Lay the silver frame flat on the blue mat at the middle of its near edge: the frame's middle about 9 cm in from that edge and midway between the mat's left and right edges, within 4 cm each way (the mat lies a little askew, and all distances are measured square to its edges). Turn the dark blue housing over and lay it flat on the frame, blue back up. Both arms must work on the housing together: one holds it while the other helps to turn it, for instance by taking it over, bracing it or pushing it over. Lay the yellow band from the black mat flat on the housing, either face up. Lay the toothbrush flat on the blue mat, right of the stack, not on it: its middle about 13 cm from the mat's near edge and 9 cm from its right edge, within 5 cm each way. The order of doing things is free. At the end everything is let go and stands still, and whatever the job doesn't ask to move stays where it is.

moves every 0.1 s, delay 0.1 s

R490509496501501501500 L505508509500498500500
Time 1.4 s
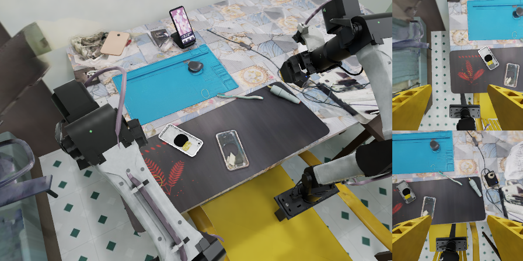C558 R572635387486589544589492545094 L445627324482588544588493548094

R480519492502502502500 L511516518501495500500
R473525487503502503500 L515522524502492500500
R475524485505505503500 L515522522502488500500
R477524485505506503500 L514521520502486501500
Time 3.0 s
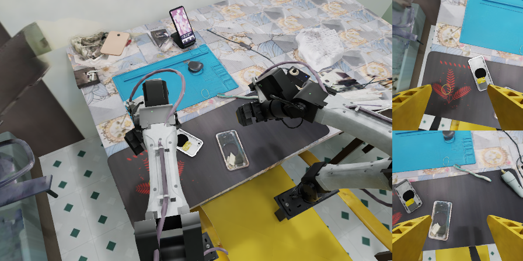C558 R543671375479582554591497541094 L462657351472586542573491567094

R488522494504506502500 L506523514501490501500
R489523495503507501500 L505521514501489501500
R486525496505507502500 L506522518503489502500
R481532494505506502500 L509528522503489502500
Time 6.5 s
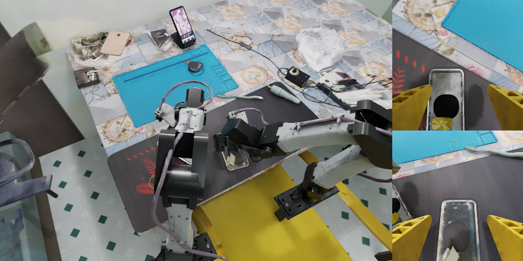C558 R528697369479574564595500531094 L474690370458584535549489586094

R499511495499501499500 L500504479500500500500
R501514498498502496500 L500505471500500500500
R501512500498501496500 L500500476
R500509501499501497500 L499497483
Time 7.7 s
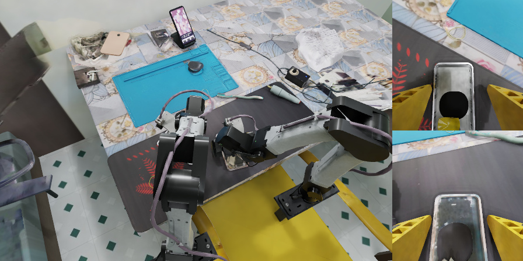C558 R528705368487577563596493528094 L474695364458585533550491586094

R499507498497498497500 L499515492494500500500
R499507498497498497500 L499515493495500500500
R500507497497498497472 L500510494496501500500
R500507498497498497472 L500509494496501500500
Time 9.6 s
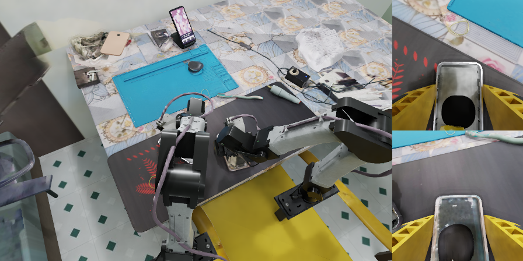C558 R528700367482575564596499529078 L474698364456585531550494587075

R498478502503499507490 L501498494499500498490
R499490501501499503490 L501491494502501498490
R500494501 L501488494503501498490
R500494501 L502484494504501498490
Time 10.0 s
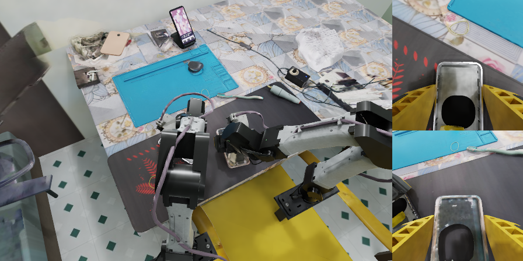C558 R528696367478573565596503529078 L474698363457585531550494587075

R500494501 L502480498505500498490
R501494501 L502477500506500498490
R500494501 L501474502507500499490
R500495501 L500472502507500499490
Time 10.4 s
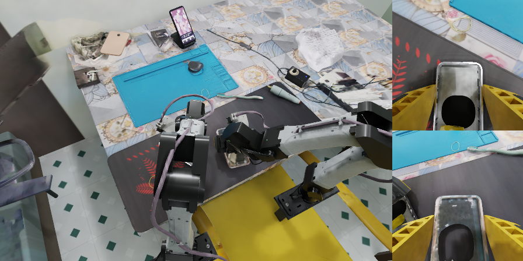C558 R527695367476572565595504530078 L475697362459586532550492586075

R500498500 L498470504508499500490
L498469504509499501490
L497471504508499501490
L497473504507499501490
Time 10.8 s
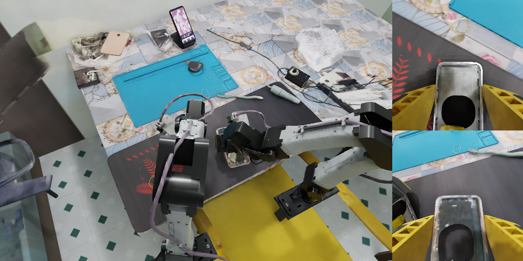C558 R527695367476572565595505531078 L475695362460585534550490586075

L497476504507499501490
L497476504506499502490
L497476504506499502490
L497476504507499502490
L497479505507499502490
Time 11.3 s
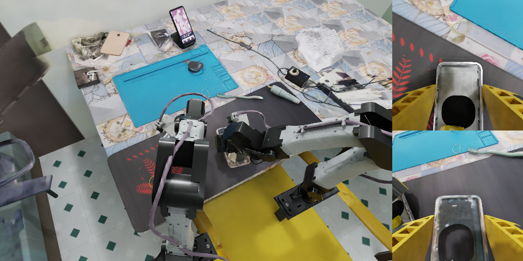C558 R527695367476572565595505531078 L475692362461585535550488585075

L496486504504499502490
L496495502
L498498501
L499499501
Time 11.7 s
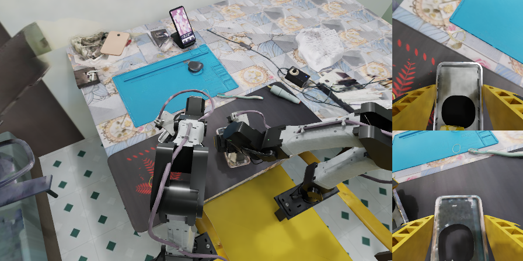C558 R527695367476572565595505531078 L475689362459583538550486585075

L500499501
hold
hold
hold
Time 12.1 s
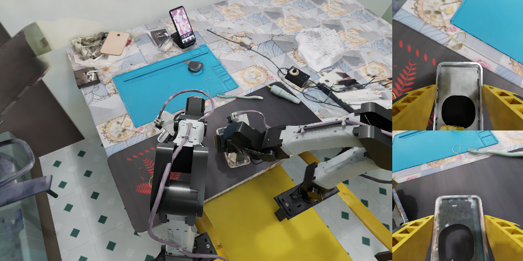C558 R527695367476572565595505531078 L474689362459583538550486585075

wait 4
L498494503503501496490
L496489504506502491490
L492482506510504485490
L488478505511506481490
L487484502510508479490
L490491501509511477490
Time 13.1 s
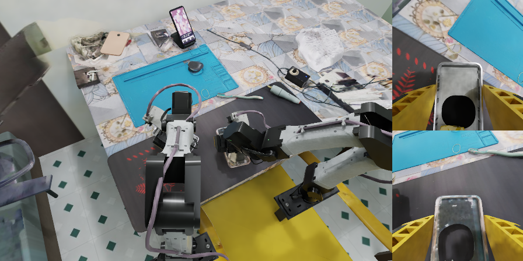C558 R527695367476572565595505531078 L467680365470581550545466583075

R493496511500499499490 L492495501510513476490
R485492521 L493495502511514475490
R476490531500497498490 L497495503511514477490
R465487536500495499490 L500495503510513479490
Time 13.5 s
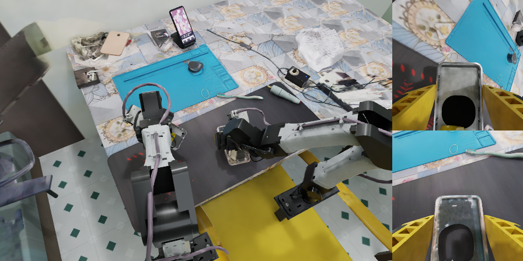C558 R527695372478573565596503529078 L457678366489579560538447576075

R463488537500493499490 L503495504510513481490
R462490537500492499490 L501495506510512481490
R462491538501492499490 L498495507511512482490
R462491538501492499490 L497495509511511482490
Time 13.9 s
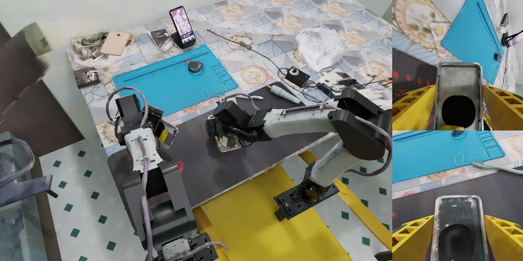C558 R518693384478574563595501531078 L453677366505574568532435569075

R471492527501494500490 L501496509509510487490
R471493527501494500490 L500493511510510487490
R469495531500494499490 L497492511511510486490
R465496538500494499490 L491492511512509484490
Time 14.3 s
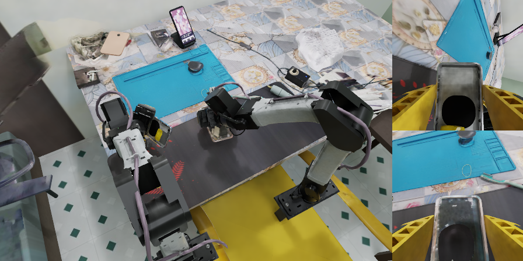C558 R511692392477575562594500535078 L449677368516567573526426562075

R473497528501495499490 L497494508509509487490
R473497527501494499490 L498493509510509487490
R470498531500494499490 L497491510512510486490
R465498539500494499490 L491491509513509484490
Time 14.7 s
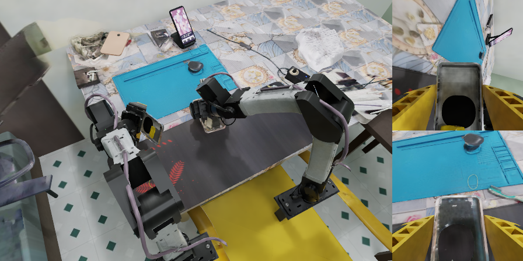C558 R504692401477576561593498537078 L445677370525559577519419556075

R474498529501495500490 L496494506510508487490
R474500528501495500490 L497493506510509486490
R471501531501494499490 L495491508512509485490
R465501539501494499490 L490491508513509483490
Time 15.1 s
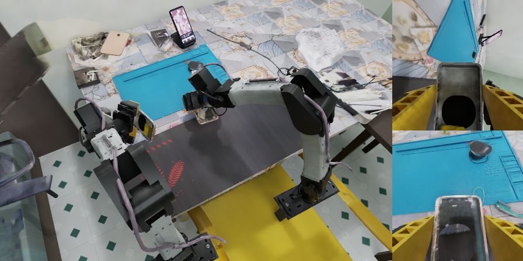C558 R497692410476576561592497540078 L440676372534550580511413549075

R475502528500495500490 L495494505510507486490
R475502528500495500490 L497493504510507485490
R472504531500495499490 L496491505510508485490
R466505539501494500490 L491492505511508483490
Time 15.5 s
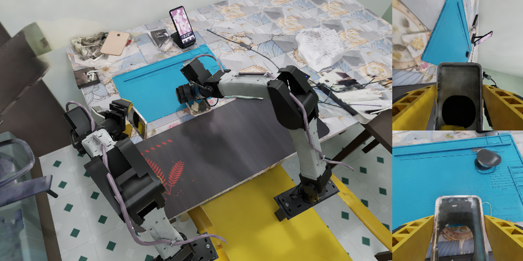C558 R490693420476577559591495542078 L436676374540539583503409541075

R475506528501495500490 L495495502509507486490
R476508527501495500490 L498495501508507486490
R474508528500495499490 L498494501508507486490
R473508530501495500490 L496494502508506487490
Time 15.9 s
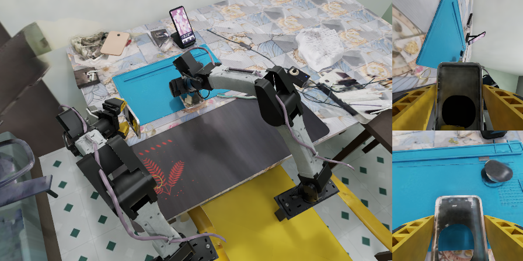C558 R483695428476578558589494545078 L433676376545530584496406535075

R478514526501495500490 L496496500507506487490
R482516521500495500490 L497497499506506487490
R485513515500496500490 L499498498505506489490
R489514509500497500490 L499498498504506490490
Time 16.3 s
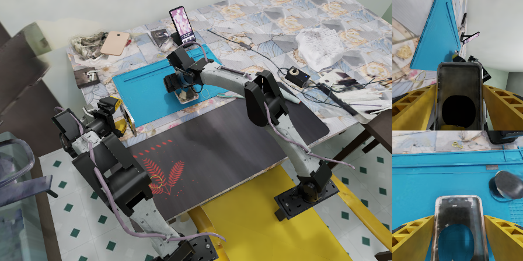C558 R479699435476578557588493547078 L431675377548522585490405531075

R491514505 L499498498504506491490
R493514504500497500490 L499498498505505492490
R493512504 L500499497504505493490
R493512504 L502502496502505492490
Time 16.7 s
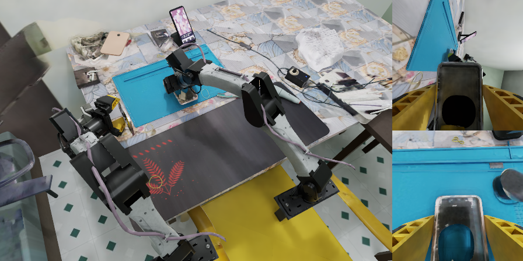C558 R479702435477579557588492547078 L429674378549518585487405528075

R492513504500498501490 L502503496502505492490
R493514504 L500503497503505492490
R493517504499498500490 L500502496503505492490
R493514504 L501503495502505492490
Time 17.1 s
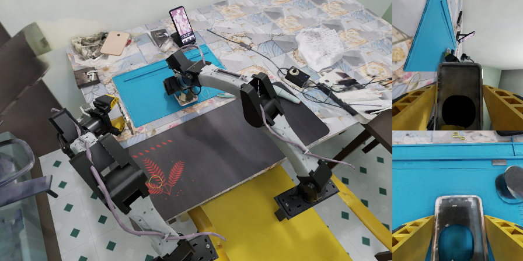C558 R479704435477579556588491547078 L429674378550516585485405527075

R493511504 L502504495502505493490
R494509503 L502504495502505495490
R494509503 L503505495501505495490
R494509503 L503505495501505495490
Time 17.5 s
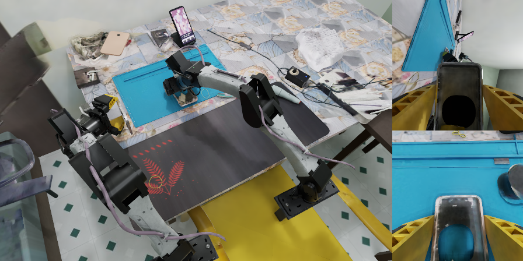C558 R478705435477579556588491547078 L429674378551514585482405527075

R494509503 L502503496502504497490
R496509501 L502499497502503499490
R498508500 L501497499
R499508499 L501498500
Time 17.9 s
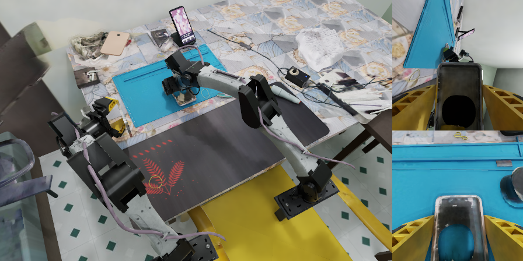C558 R477705436476579557587492548078 L429675377554512583480406526075

R500507499
R501507499
R501507499
R501507498
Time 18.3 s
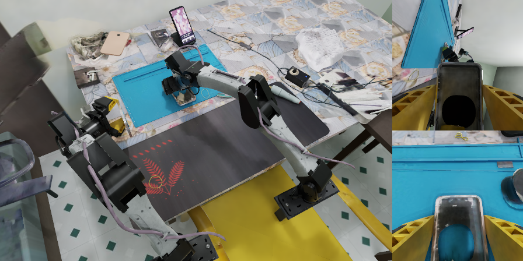C558 R476705437475579557587492549078 L429675378555511583481405525075

R502507498
R502507498
R502507498
R502507498
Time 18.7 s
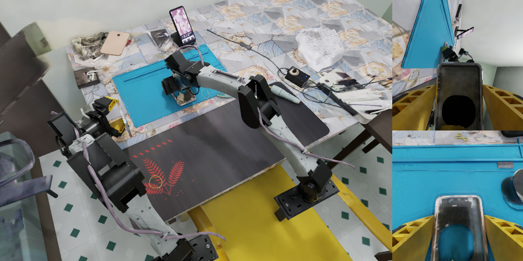C558 R476705437475578557587492549078 L429675378555511583481405526075

R502506498
R502506498
R502506498499500499516
R502506498499500499516
R502505498499500499511
R500505496
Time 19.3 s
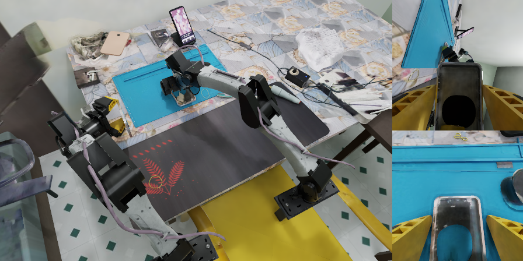C558 R477705437475578557587493548093 L429675378555511583481405526075

R501505496
R501505497
R502490498500500500500
R502475498502500502500
R502474498
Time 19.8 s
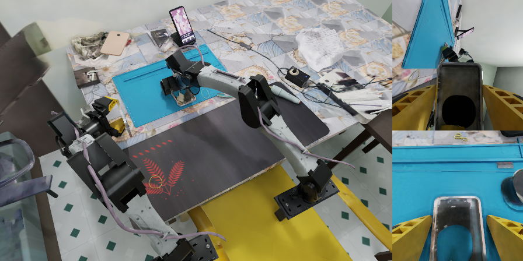C558 R477705437474578557587493549093 L429675378554512583481405526075

R501459499504500503500
R500444500505500505500
R499443502506500506500
R497436504508500508500
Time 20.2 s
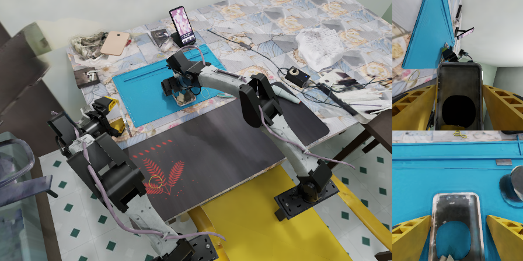C558 R479705435476580555587492549093 L429675378554512583481405526075

R494429505509500509500
R493429507509500509500
R493429508510501510500
R491429509510501510500
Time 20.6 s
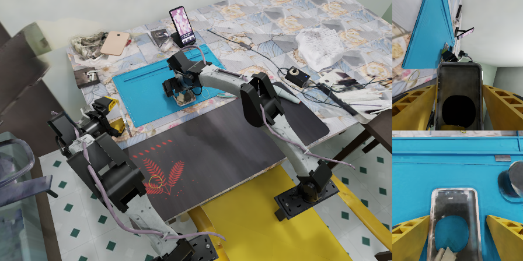C558 R480705434477581554587492549093 L429675378554512583481405526075

R491430509510501510500
R491430509510501511500
R491429510510501511500
R492427507508501513500
R494432503506501514500
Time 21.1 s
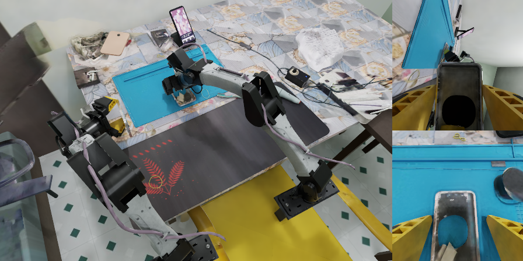C558 R479698435474578557587493549093 L429675378554512583481405526075

R498445494499502517500 L512500506
R502462485492502519500 L525500512
R507478479486502520500 L537502516498500497490
R509484480485502520500 L545501518496500495490
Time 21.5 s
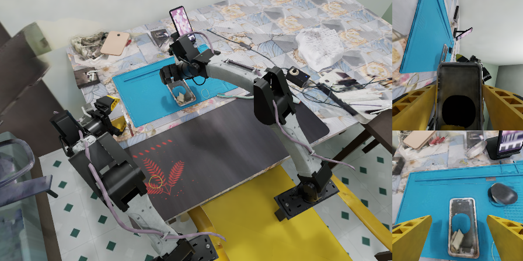C558 R478684431462575554587508549093 L434676381554511583485404522075

R508486484487502517500 L536496514496499495490
R507484481486502519500 L531492513496497496490
R507481477485502521500 L530488514498497498490
R509480473483502523500 L531486515499497499490
